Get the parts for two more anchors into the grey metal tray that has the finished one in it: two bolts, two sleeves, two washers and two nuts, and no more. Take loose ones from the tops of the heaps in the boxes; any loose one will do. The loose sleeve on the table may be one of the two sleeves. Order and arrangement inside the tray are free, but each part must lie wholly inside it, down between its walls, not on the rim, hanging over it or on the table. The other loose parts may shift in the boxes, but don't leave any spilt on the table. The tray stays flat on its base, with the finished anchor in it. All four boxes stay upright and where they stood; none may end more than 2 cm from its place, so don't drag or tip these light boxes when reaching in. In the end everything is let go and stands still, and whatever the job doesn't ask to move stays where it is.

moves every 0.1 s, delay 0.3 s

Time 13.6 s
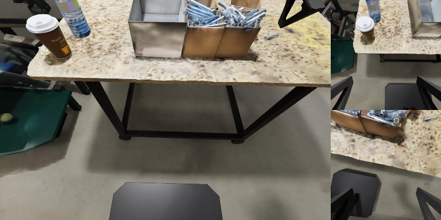C559 R569539326501594534597491522099e628488265 L431525303501576565600500499099e368501242

B519508500
B519508500
B519508500
B519508500
B519508500
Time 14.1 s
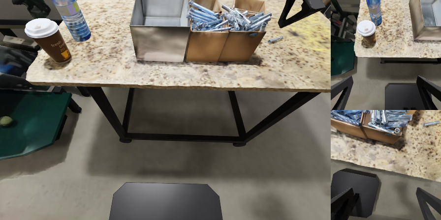C559 R570543326501594534597491521099e629491264 L432528304501576565600500498099e368505244

B519508500
B519508500
B519508500
B519508500
B519508500
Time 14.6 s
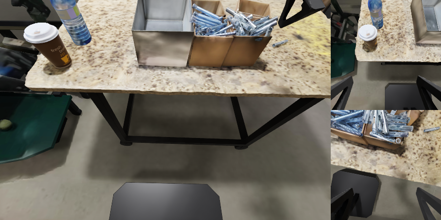C559 R565541330501594534597491522099e625489269 L427526307501576565600500499099e364503246

B519508500
B519508500
B519508500
B519508500
B519508500
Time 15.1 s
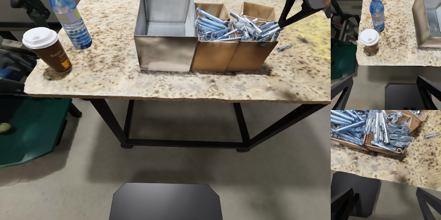C559 R568537330500594534597491523099e628486269 L430523306500576565600500500099e367499244

B519508500
B518507500
B518507500
B518507500
B519508500
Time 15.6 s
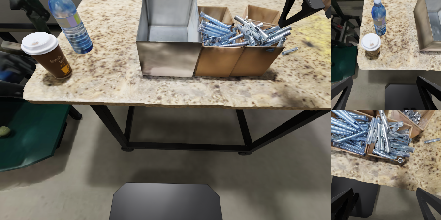C559 R569538326501594534597491522099e629486265 L431523303501576565600500499099e368500242

B519508500
B519508500
B519508500
B519508500
B519508500
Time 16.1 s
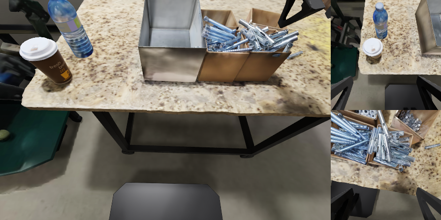C559 R571538325501594534597491522099e631486264 L433523303501576565600500499099e370500242

B519508500
B519508500
B519508500
B519508500
B519508500
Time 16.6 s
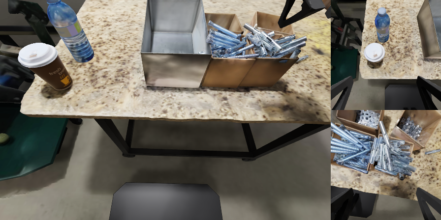C559 R570537328501594534597491522099e629485267 L432522305501576565600500499099e368499244

B519508500
B519508500
B519508500
B519508500
B519508500
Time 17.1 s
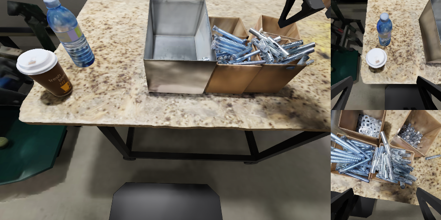C559 R573541327501594534597491521099e632489265 L435526305501576565600500498099e371503244

B518508500
B518507500
B518507500
B519507500
B519508500
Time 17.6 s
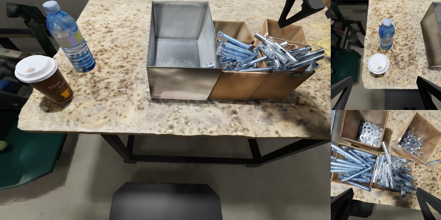C558 R569543328501594534597491522099e629491267 L431528305501576565600500499099e368505244

B514506500
B510505500
B505503500
hold
hold
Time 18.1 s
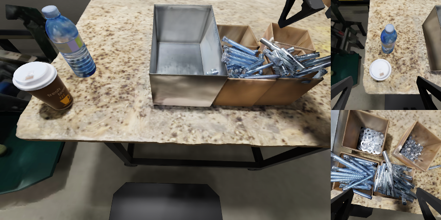C558 R569535327500594534597491523099e629483266 L431520303500576565600500500099e369497240

hold
R500508506495495499460
R500515513490489498460
R504519519487490498460
R503521520487491498462e486494517
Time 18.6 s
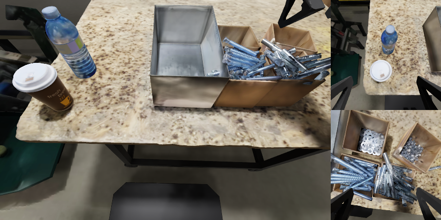C558 R569535326500594533596491525092e629483266 L431520302500576565600500500099e369497240

R502518519489492498478e484490516
R504513517491493497493
R503507515493494499500
R502505510496498499500
R501509506496499499500e489491508
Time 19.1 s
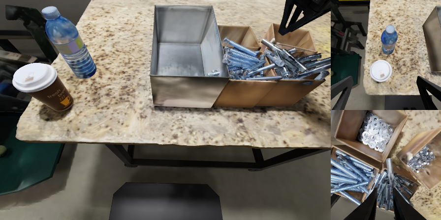C558 R569544333498599512587496549025e624482272 L431520302500576565600500500099e369497240

R499509504495496499500e488490508
R502504508497496497500
R500501509498497499500
R500504507496497499500
R499506506496497499500
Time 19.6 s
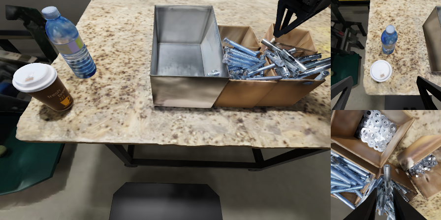C558 R570548336499600505584498554025e620481276 L431520302500576565600500500099e369497240

R499508504497498500500
R500506501
R500503500e495496502
R499503500e495496502
hold
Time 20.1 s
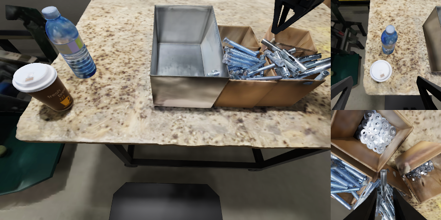C558 R570548339500600502581499559025e618480279 L431520302500576565600500500099e369497240

R498497502
R498497502
R499498501
hold
hold
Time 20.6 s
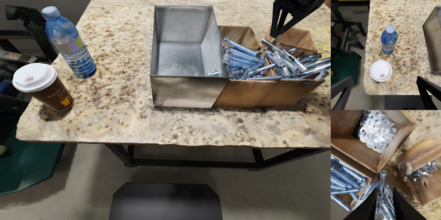C558 R570550339500600499581501558025e617480279 L431520302500576565600500500099e369497240

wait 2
R500507499
R499513498
R499517496
R500518495
R500515494
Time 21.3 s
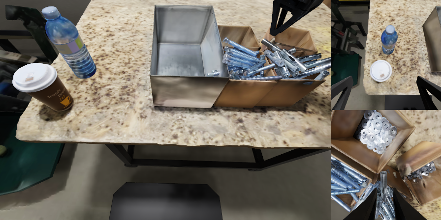C558 R569550340499600502581500558025e617480279 L431520302500576565600500500099e369497240

R499513494
R499514495
R499516494
R499517494
R499515494
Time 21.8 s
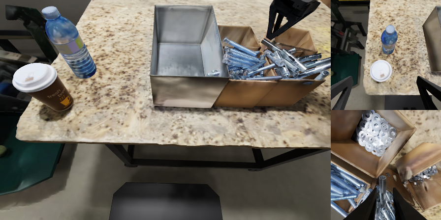C558 R569553340499600502582500558025e617481280 L431520302500576565600500500099e369497240

R499512494
R499510494
R499508494
R499508494
R499508494
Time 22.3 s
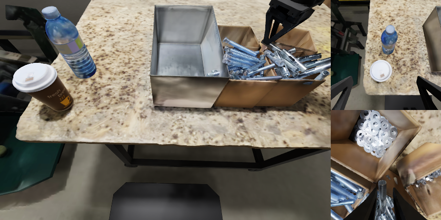C558 R569556340499600501582500558025e617482281 L431520302500576565600500500099e369497240

R499508495
R499506496
R500503498
hold
R500501499499501500475
R500501500500501500475
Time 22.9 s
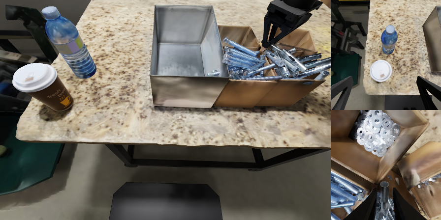C558 R569558339499600500581500559025e617483281 L431520302500576565600500500099e369497240

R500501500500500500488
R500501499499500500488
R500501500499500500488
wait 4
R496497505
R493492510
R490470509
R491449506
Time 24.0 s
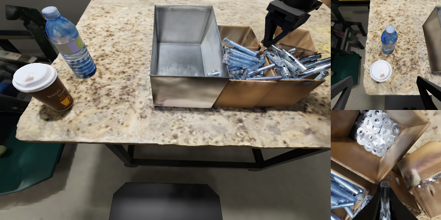C558 R569558339500600499581500559012e616482281 L431520302500576565600500500099e369497240

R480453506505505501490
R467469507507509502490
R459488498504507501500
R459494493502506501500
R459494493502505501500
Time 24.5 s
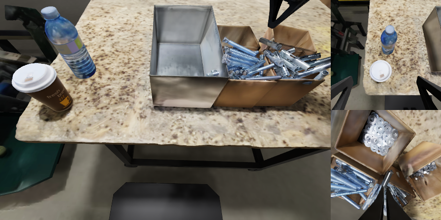C558 R562545341500600500586500551000e611477283 L431520302500576565600500500099e369497240

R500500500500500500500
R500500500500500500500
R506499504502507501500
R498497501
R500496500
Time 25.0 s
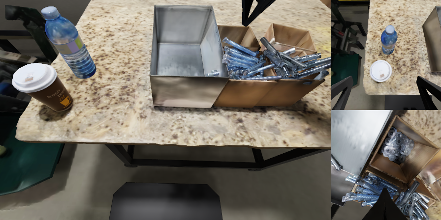C558 R550546340501600501589498545000e603474288 L431520302500576565600500500099e369497240

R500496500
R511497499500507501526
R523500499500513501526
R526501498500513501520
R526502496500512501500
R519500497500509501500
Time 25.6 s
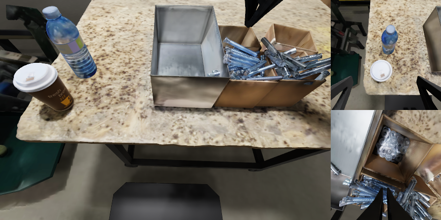C558 R552546340501600501592499538014e604475287 L431520302500576565600500500099e369497240

R511498497500504501500
R510498498501504500500
R511498498501505500500
R511497498500505501500e511505494
R511497499500505501500e511506494
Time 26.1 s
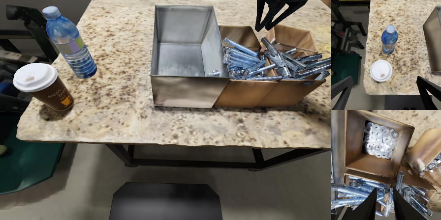C558 R561548339500600500597500522025e610476284 L431520302500576565600500500099e369497240

R509498501502504501500
R510501500501504500500
R510500499501504500500
R507499499
R504499499
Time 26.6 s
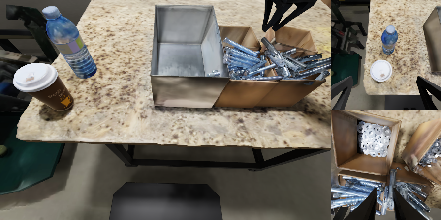C558 R565548339499600499599501515025e612478283 L431520302500576565600500500099e369497240

R502499500
R502499500
R502499500
R502499500
hold
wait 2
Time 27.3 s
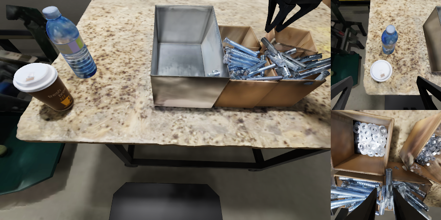C558 R566548339499600500599501512025e613478282 L431520302500576565600500500099e369497240

hold
R502507500500499500500
R504514500500498500500
R505518498
R504513497
R502511498
R501511499499499499500
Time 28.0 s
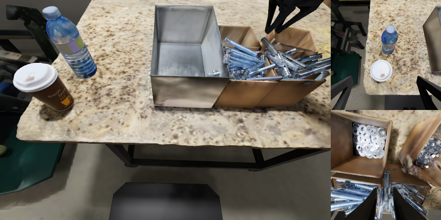C558 R567551339499600501599501514025e614479282 L431520302500576565600500500099e369497240

R501514497
R501513498
R501512498
R502512498
R502511498
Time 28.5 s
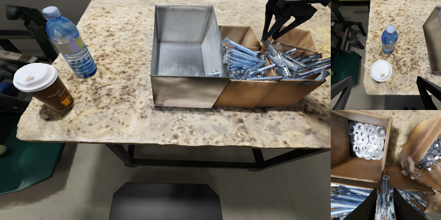C558 R567554339499600501599501514025e615481282 L431520302500576565600500500099e369497240

R501508498
R501506498
R501505498
R501504498
R501504498
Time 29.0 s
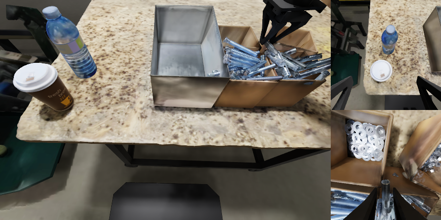C558 R568556339499600501599500514025e615483283 L431520302500576565600500500099e369497240

R501504498
R501504498
R501503499
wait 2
R500500500500500500475
R500500500500500500475
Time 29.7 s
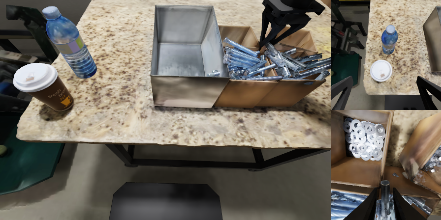C558 R568557339500600500599500515025e615483283 L431520302500576565600500500099e369497240

R500500500500500500488
R500500500500500500488
R500500500500500500488
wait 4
R500489500
R500478500
R490462502
R481450504503500501490
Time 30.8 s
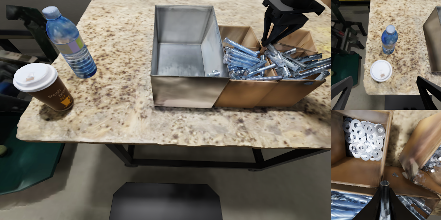C558 R568557338500600499599500515013e614482283 L431520302500576565600500500099e369497240

R468465504503499501490
R458484503504497501490
R456496500502496500490
R472500497
R470500498
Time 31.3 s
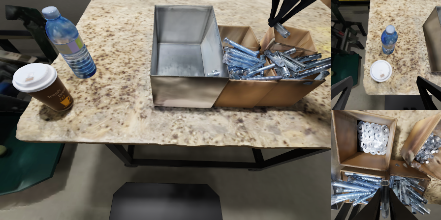C558 R560543339500600502599499514013e610476283 L431520302500576565600500500099e369497240

R464500498501499501490
R455501498502497501490e475506520
R467500497500496501490e484507514
R471501497500497501490
R466500499502499500490
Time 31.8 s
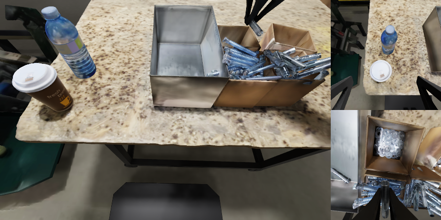C558 R545544338500600504599499515013e601475289 L431520302500576565600500500099e369497240

R456500499502497500490
R467500498500496501490
R472502499501498501490e483510512
R469504501e480513515
R459508500501499502490
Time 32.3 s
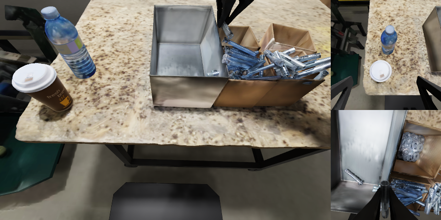C558 R530545337502600505598497521013e591477297 L431520302500576565600500500099e369497240

R465517499
R478526501
R487534501
R492535501
R494533502
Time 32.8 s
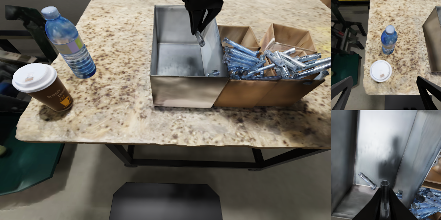C558 R517553336500600507598498521013e582484303 L431520302500576565600500500099e369497240

R495534501e497533509
R496533501e497533508
R494530498
R495521502
R496512503
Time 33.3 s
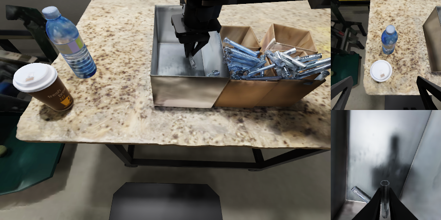C558 R518569337501600508598498520013e581497307 L431520302500576565600500500099e369497240

R496511502
R496510503
R496510503
R496509503
R496508503
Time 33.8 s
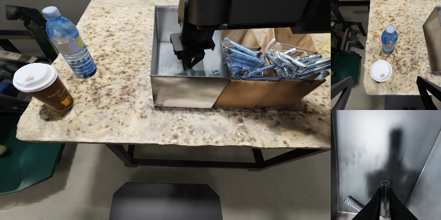C558 R517578336500600507598499520013e581505309 L431520302500576565600500500099e369497240

R496505502
R496506502
R496506503
R497508502
R497505502500500500514
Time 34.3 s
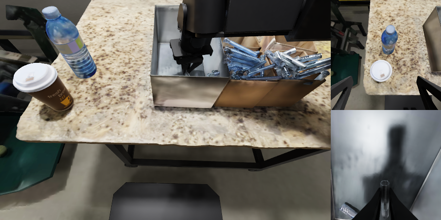C558 R517582337500600507598499520013e581508309 L431520302500576565600500500099e369497240

R497502503500500500514
R497500503501500500512
R497499503
R497500502
R496500502
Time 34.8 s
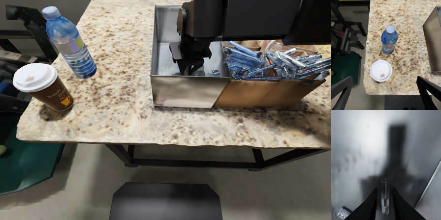C558 R517584337499600506598499520025e580510309 L431520302500576565600500500099e369497240

R497500502
R498500501
hold
hold
hold
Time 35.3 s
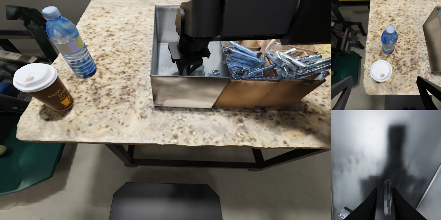C558 R516584337499600507598499521025e580508309 L431520302500576565600500500099e369497240

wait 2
R500477500
R500455500
R499437504
R498434501
R503440498
R507442498
R518457499501504502515
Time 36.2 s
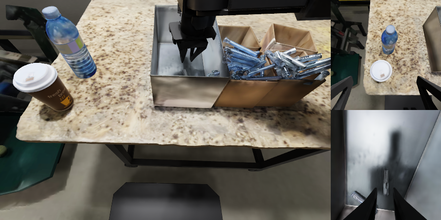C558 R516565338500600507598498520025e581497307 L431520302500576565600500500099e369497240

R532472501502509504515
R534486498500509504508
R534492497500509504500
R533494497501508504500
R538497496500509504500
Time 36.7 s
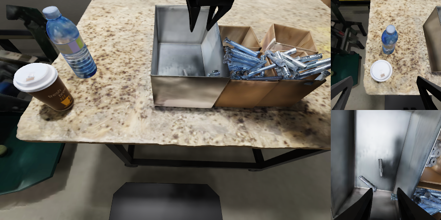C558 R525548339498600508599501510039e588485301 L431520302500576565600500500099e369497240

R525498496499506503500
R523498496500505503500
R529499496500507504500
R538500495500509504500
R528501496499507503500
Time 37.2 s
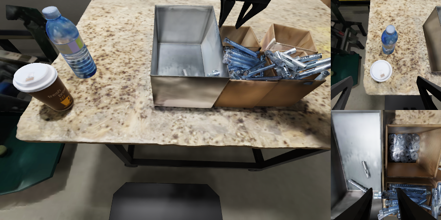C558 R539546340495599512600505497039e602487295 L431520302500576565600500500099e369497240

R523501495499506503500
R527501496500507504500
R536501496500509505500
R527501496499507503500
R523500497499506503500
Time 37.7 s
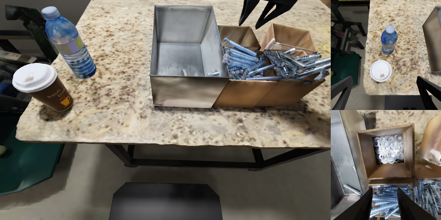C558 R552546340493599514598510485039e611489289 L431520302500576565600500500099e369497240

R528499498500507504500
R538499498500511505500
R528500498500508503500
R525500499500507503500
R530500500500509504500
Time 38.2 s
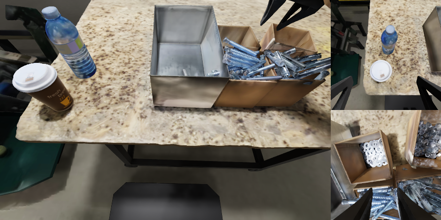C558 R568546340489598516594515471039e621492281 L431520302500576565600500500099e369497240

R539500501501511505500
R530500500500509504500
R526500499500508504500
R530499499500509504500
R538499499500511505500
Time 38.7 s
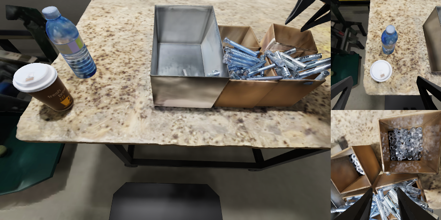C558 R583546341488597520589520458039e629495273 L431520302500576565600500500099e369497240

R530499499500508504500e512509484
R527500499500508504500e511510486
R531501501501509504500
R539499501501511504500
R531498499501509503500
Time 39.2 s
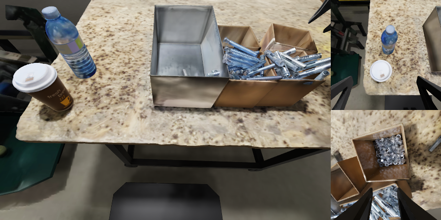C558 R595546342486597522582524448039e634497266 L431520302500576565600500500099e369497240

R528499499501508503500
R531500500501509504500
R542500500501512505500
R544506499501514506500
R540511499501515506500
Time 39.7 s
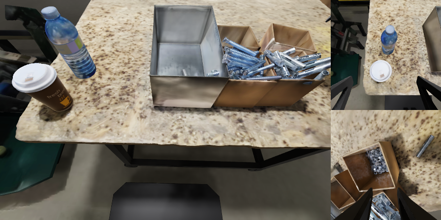C558 R608546343485596526574528438039e636500261 L431520302500576565600500500099e369497240

R534513498501513505500
R527518497495511501500e501511502
R523523497489510497500e494505514
R513530499486510496500
R504529502487507495500
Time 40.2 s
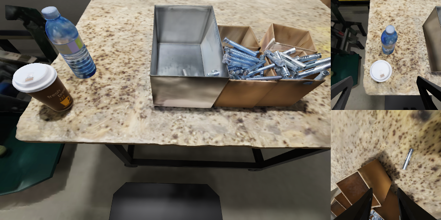C558 R626551343487595528557531424039e638503259 L431520302500576565600500500099e369497240

R501523502491504497500
R504521498493504498500
R505518497494504498500
R502515499494503498500
R500512499495503498500
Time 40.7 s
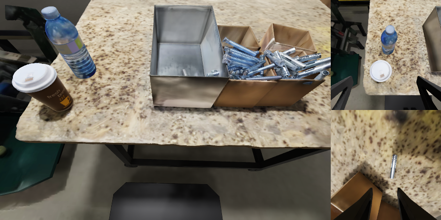C558 R630564343495599511549512414039e634504267 L431520302500576565600500500099e369497240

R500510499497502498500
R501509499497501499500
R501508499497502499500e495497506
R500508499497502499500
R499505499497501499500
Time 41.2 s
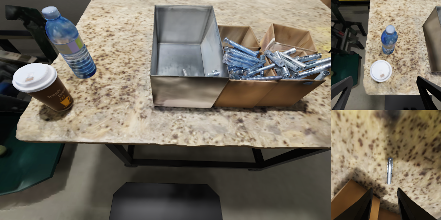C558 R630569343498600504546505411039e632506271 L431520302500576565600500500099e369497240

hold
R500498501
R501497501
R501497501
R500497501
